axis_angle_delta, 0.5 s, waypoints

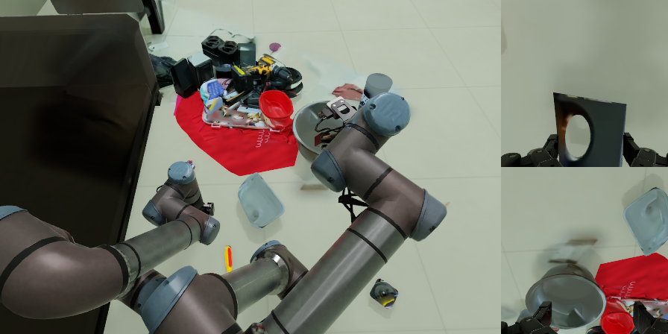R 369 -278 423, 47 -1 -88, 3 100 1, 88. L 329 177 38, 0 0 -100, 6 100 0, 72. Camera -135 -47 1066, 56 2 -83, 1 -100 -2

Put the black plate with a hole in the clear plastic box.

left position: 5.2 -16.1 6.4; rotation: -0.01 0.00 -1.00 34.3; gripper: 6.2
